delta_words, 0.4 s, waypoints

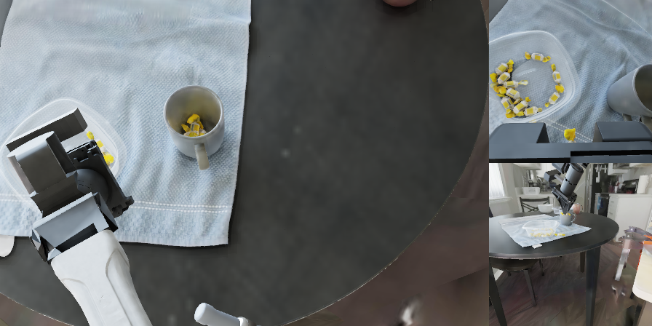R -182 887 295, -3 78 63, 90 -24 35, 11. Camera 1003, 0 93 36, 100 0 0

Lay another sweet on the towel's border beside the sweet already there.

R right 15 down 61 near 10 tipaway 3 ccw 6 tipleft 2 close 11
